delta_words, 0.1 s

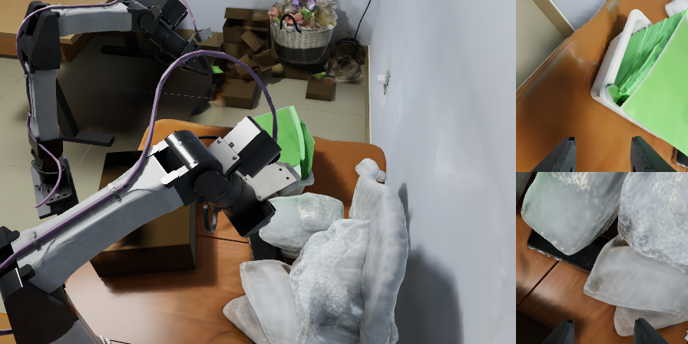R 4 574 425, 35 87 34, 55 10 -83, 29. L -146 651 995, 75 65 -12, 41 -60 -68, 27. Camera 877, 0 74 68, 100 0 0

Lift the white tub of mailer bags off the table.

R right 4 up 3 away 34 tipaway 2 cw 1 close 1 L right 38 down 7 away 11 tipnear 7 cw 2 tipright 8 open 1
